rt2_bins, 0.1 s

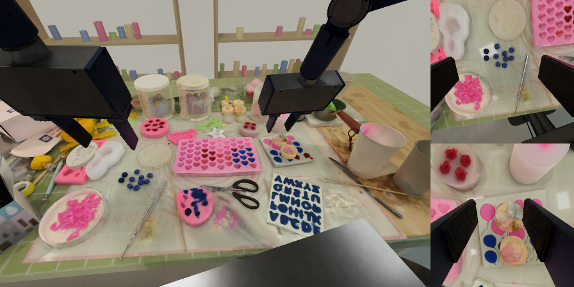R 473 -303 66, 34 -6 -94, -15 -99 1, 47. L 426 108 154, 24 -9 -97, -35 -94 0, 86. Base. Head -16 42. Camera 112 -15 385, 72 -20 -67, -28 -96 -1

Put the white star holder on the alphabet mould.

0 129 130 129 128 128 128 115 128 128 128 128 128 128 0 128 128 128 128 128
